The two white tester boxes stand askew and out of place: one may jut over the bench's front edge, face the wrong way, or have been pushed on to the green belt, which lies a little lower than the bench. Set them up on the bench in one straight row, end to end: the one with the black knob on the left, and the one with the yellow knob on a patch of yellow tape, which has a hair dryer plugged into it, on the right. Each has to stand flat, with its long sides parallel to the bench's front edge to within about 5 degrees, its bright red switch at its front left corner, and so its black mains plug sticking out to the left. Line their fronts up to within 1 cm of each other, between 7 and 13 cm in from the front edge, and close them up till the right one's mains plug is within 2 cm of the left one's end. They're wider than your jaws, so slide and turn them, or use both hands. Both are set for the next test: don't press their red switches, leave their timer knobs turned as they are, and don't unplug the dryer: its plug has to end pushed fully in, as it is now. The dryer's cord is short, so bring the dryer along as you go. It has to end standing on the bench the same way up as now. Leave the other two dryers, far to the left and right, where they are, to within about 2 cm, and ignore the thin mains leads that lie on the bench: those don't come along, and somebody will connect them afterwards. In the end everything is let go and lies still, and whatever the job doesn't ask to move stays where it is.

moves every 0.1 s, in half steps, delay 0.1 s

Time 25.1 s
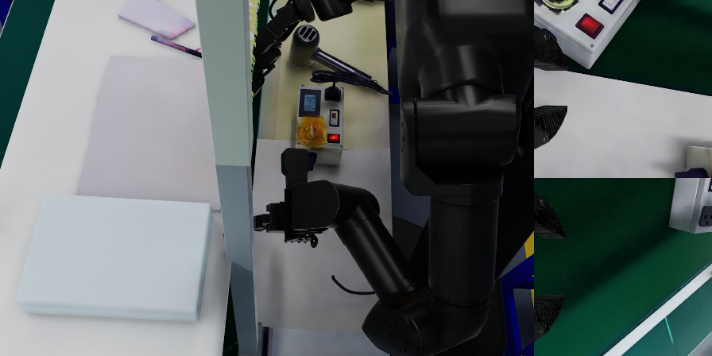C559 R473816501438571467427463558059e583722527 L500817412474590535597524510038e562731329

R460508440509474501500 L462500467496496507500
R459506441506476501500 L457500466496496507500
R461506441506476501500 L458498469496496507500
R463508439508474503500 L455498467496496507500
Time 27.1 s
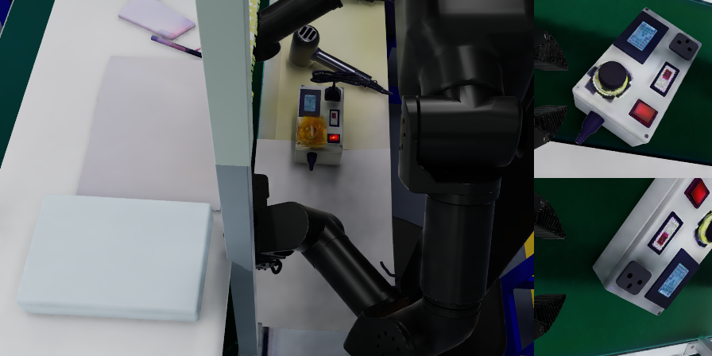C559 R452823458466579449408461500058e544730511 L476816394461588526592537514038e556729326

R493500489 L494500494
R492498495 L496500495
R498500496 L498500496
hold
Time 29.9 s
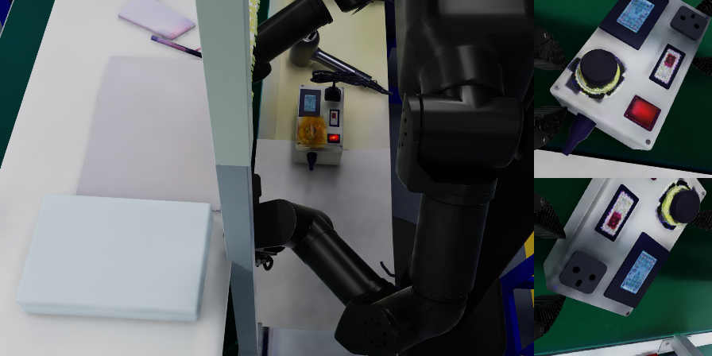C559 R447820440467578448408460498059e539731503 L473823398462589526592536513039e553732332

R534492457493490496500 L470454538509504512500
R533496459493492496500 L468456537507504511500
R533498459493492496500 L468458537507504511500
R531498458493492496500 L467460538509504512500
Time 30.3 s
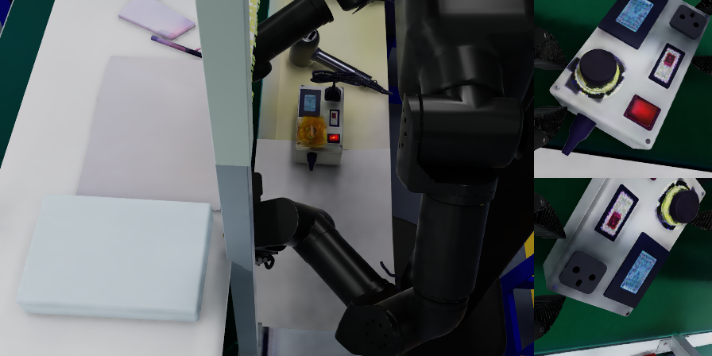C559 R448819440467578447408460498059e540731504 L473822398462589526592536513039e553732331

R530498460493492496500 L464460539509504512500
R530498460493492496500 L464458539509504512500
R530498460493492496500 L465458537509504512500
R530498460493492496500 L465460537509504512500
R543498461493492496500 L477456537509506512500
R556500462493494496500 L488454538509506512500
R580502462493496496500 L507454538509508512500
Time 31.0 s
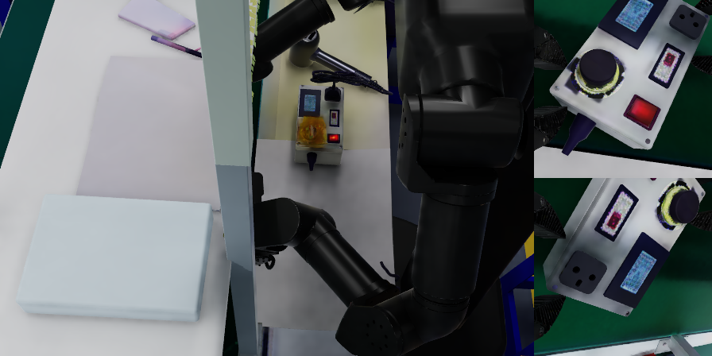C559 R450819440467578447408460499059e543732506 L475821398462589526593536512039e554731330

R594502462493498496500 L517454537509510512500
R602500460493500496500 L521458534510514511500
R602500460493502496500 L518460535510514511500
R602498460492504495500 L517462537509514512500
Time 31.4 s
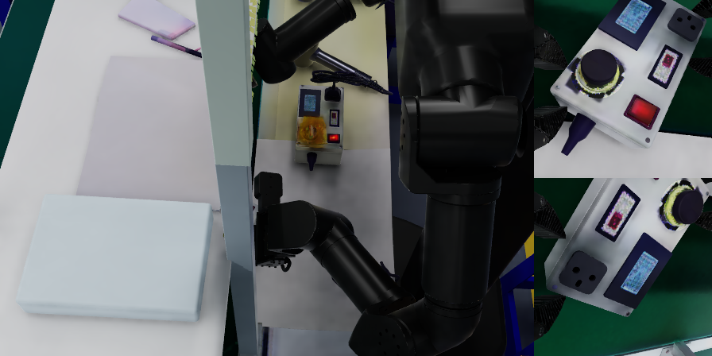C559 R462820441463578450409460504059e554733510 L485821398464589529593535507039e558729325

R602496460492504495500 L521462539509516512500
R602494457492506495500 L519462538510518511500
R600494456492508495500 L516464538510520511500
R598494455492510495500 L513464536511522512500
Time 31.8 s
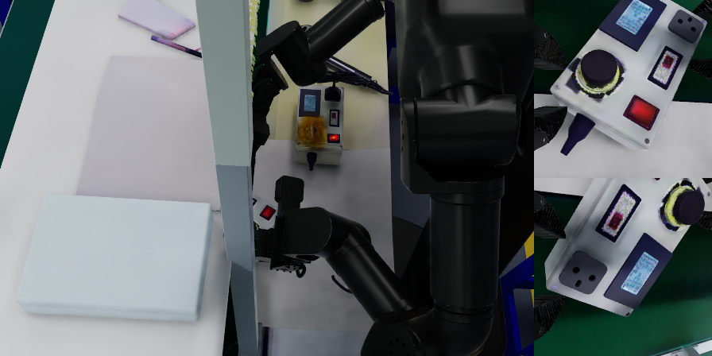C559 R474820442459578454409460513059e566733512 L492821397467589531594535499039e560726321

R598494452490510494500 L513464536513524510500
R597494450489512495500 L513466536511524509500
R596492451489514495500 L513466539511524509500
R595492449490514494500 L517468541512524507500
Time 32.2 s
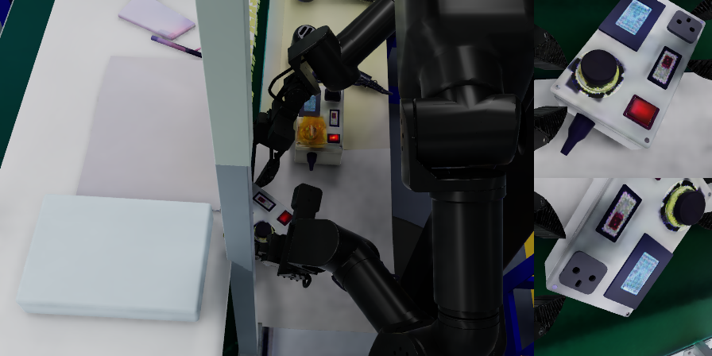C559 R488821443452578461412460527059e581733511 L500821395472589536592536484039e560720314

R592490447489514495500 L517468541512526507500
R589488444488514497500 L519468542512526507500
R589488444489514495500 L519470542513524506500
R587488443487514494500 L520472543513524506500
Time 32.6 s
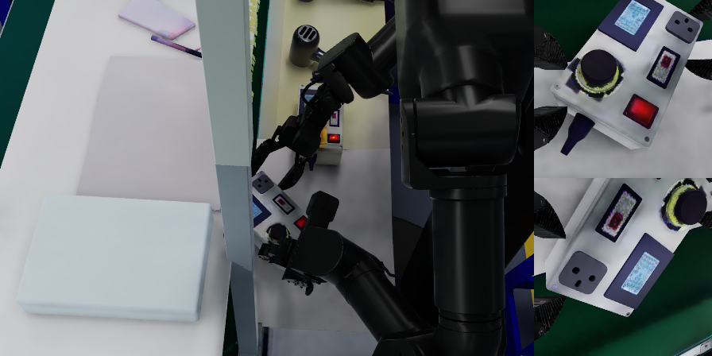C559 R501821443446578469417459539059e594730508 L506820394478589541589536470039e560716310

R585488442486516496500 L522474544513524506500e501494494
R578494443488512497500 L521480546513522506500e503500499
R568498443488510497500 L521484546512518503500
R548500445486504496500 L513484548512512503500
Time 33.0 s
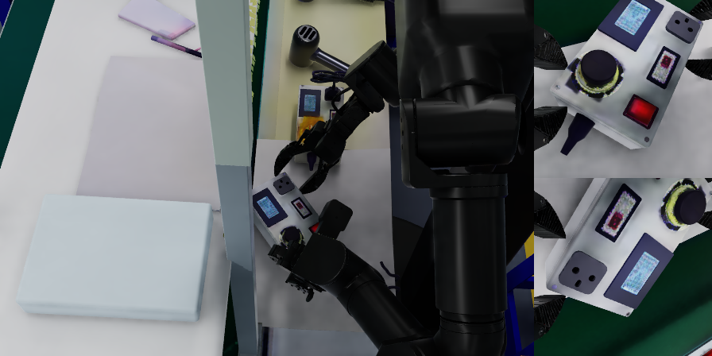C559 R511822442443578475423459549059e603728504 L510822393482588543584536460039e559714309

R535500447487498494500 L507484549512508503500
R522496450488496497500 L501482552514506504500
R518494452489496498500 L499484551514504504500
R519494458490496496500 L498486546512502503500
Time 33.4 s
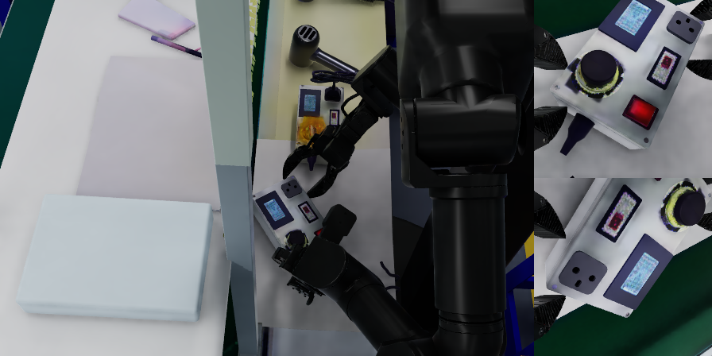C559 R515824441443579476424460551059e605727502 L512824393484589543583536457039e559714309

R519494462490496496500 L499490539511502502500
R516494467492496497500 L498492529508500503500
R514494473492498497500 L493492522505500503500
R513494480494498499500 L492494516
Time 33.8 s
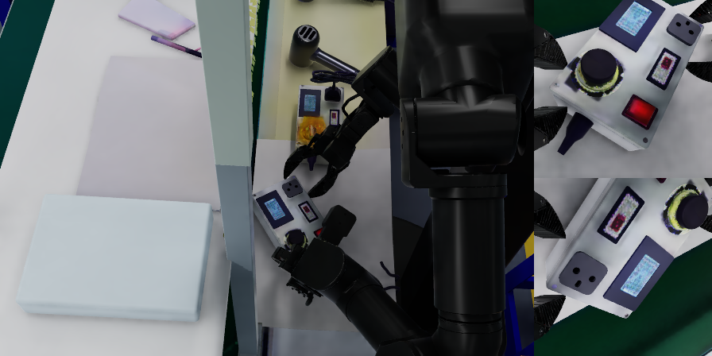C559 R516825442443579477424460551059e605727502 L512824393484588544583536457040e559715309

R512496481494498499500 L493494515
R509496485 L493494512503498502500
R507498488497498498500 L493494507
R507498493 L492496505501500503500
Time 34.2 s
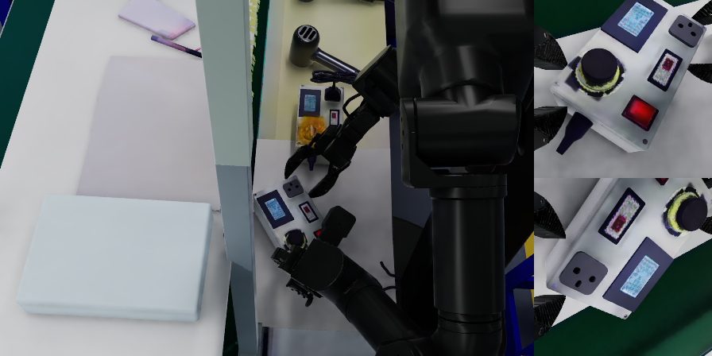C559 R516825442443579476424461551059e606727502 L511825393483588544583537458039e559715309

R506500499501500498500 L492496502
R506502501 L493498500501500503500
R504500500 L493498500
R504500500 L494498501
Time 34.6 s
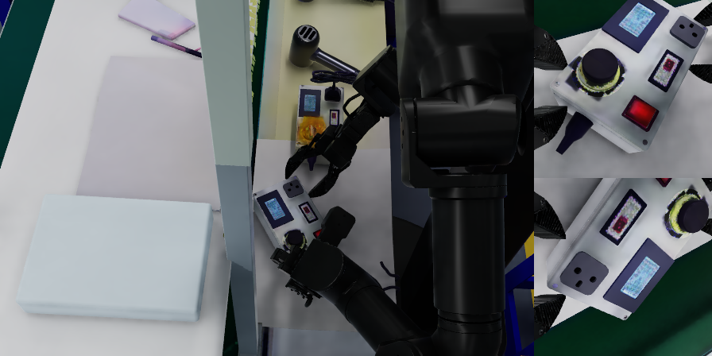C559 R516825442443579477424460551058e606727502 L511825393483588544583537457038e559715309

R504500500 L494498501
R503500499 L494498501
L494498501
L496498502
L496498502
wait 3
R506496506 L498492496
R509492512 L495484492
R505478522 L499470490499498497500
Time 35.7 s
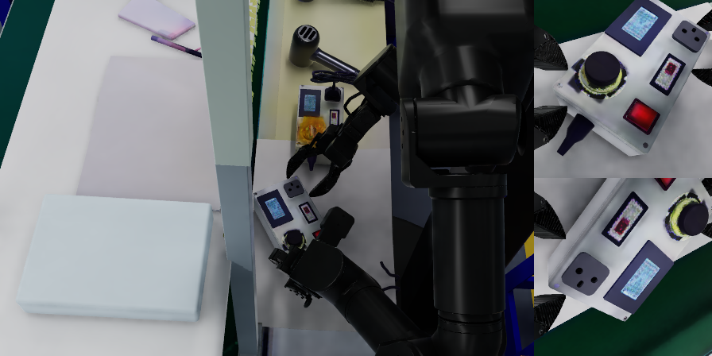C559 R518824442444579476423461551058e606726503 L510823392482588544582538458038e559714308

R500468531502498501500 L506464490499496497500
R488470535506488501500 L516472493499486494506
R481478535508480503500 L525484494497476489506
R469484535510472504505 L533492499498470487513
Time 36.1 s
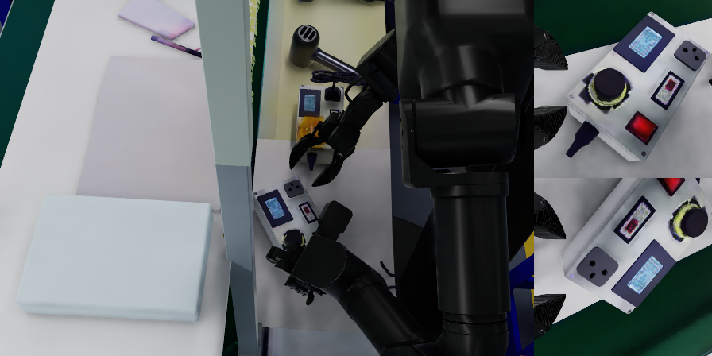C559 R518819447447581473419461544058e605723511 L510817390479589541587536466041e561711306

R466492533511466502505 L534498502498468487510
R460494527512464503509 L537500504500466486516
R461494521512464503507 L536500503500466486512
R464496513512464503509 L534500502500466486516
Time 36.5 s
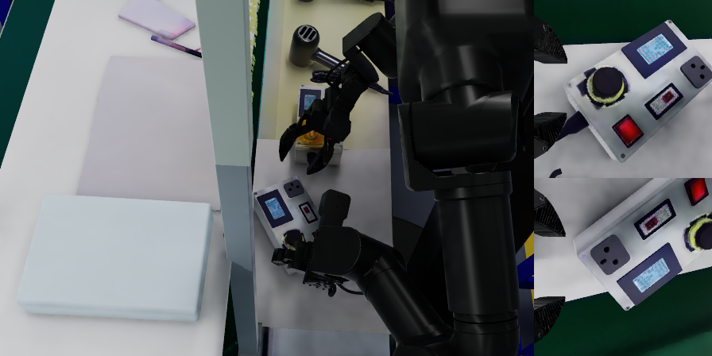C559 R513818452455583466410460519066e596722521 L514816390477591535595528489057e566714309

R463496510512466503506 L535500505500466486511
R463496503512466503508 L533500504498466487514
R461498499512464503505 L533500504500466488510e552524534
R460498492512464503500 L534502502501464487508e552522537
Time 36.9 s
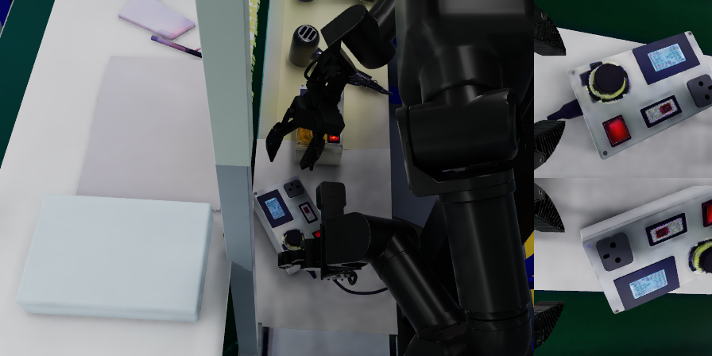C559 R509818452464585463409459496073e587722526 L518816390476593529597522510070e572717313

R460496489511468505500 L535502501500466486500
R472496492507480504500 L524500503499480490500
R478500493506484501500 L520500505500486493500
R482502491506484501500 L518502502500484493500
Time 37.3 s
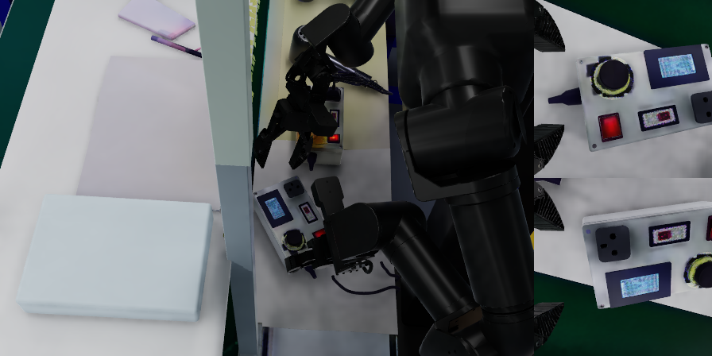C559 R504818449472588461412460475075e577723527 L522816389477595523594516530076e580721319

R476498490505486503500 L520502505501484494500
R482498491503488502500 L517500503501488494500
R484498492503490502500 L518502502500490493500
R484498492503492502500 L515500502500492496500
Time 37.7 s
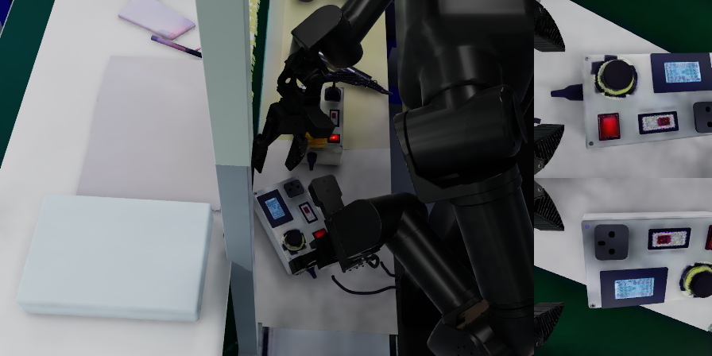C559 R502817447475589461414461466075e573724527 L524816389478595521592513538076e583722322

R485498491503492502500 L516500505500492496500
R484500492503490502500 L515502502500490496500
R487500494502494501500 L512502503500494496500
R488500500 L512502503
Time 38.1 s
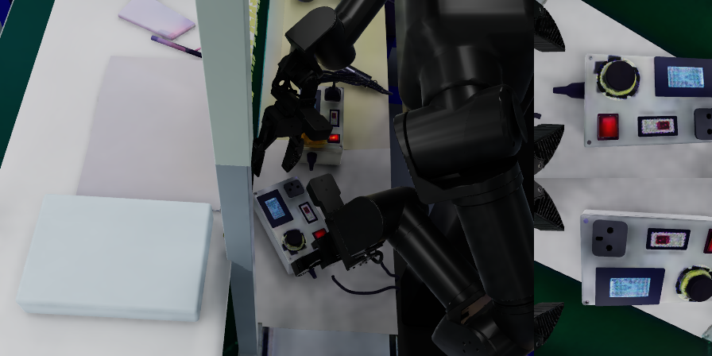C559 R500817446477589461417461460075e570725526 L525816389478596519589512544076e585723325

R493500500 L510502504
R496500500 L510500506
R496500500 L510502506
R496500500 L508502505
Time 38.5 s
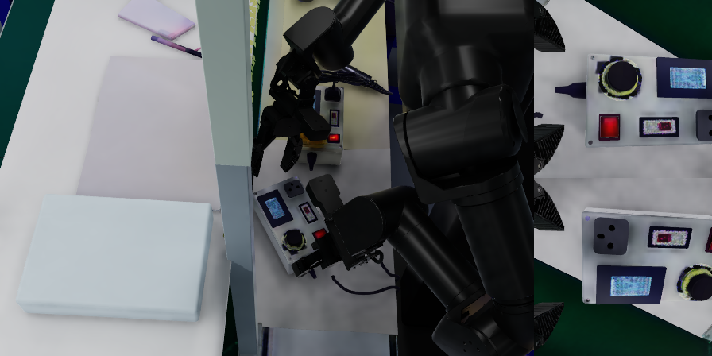C559 R500817446477589461417461460075e570725526 L526816389478596519589512544076e586724325

R494500501 L506502501
R496500500 L504502500
hold
hold
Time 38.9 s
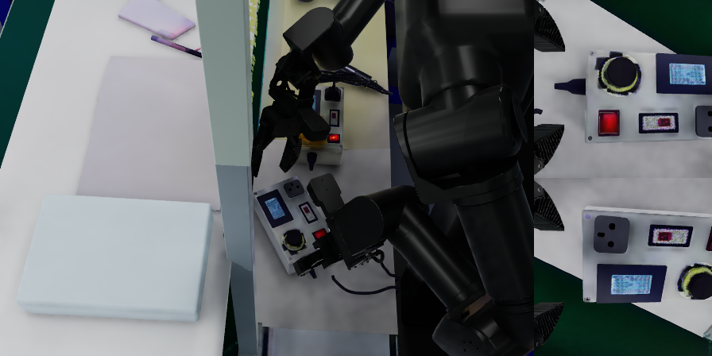C559 R499817445477589461417461460075e570726525 L526816390479596519589511544076e586724325

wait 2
R500510500 L499512502
R502522501 L497524501
R506538499 L492538502500502500500
R506548494500502500500 L485548505
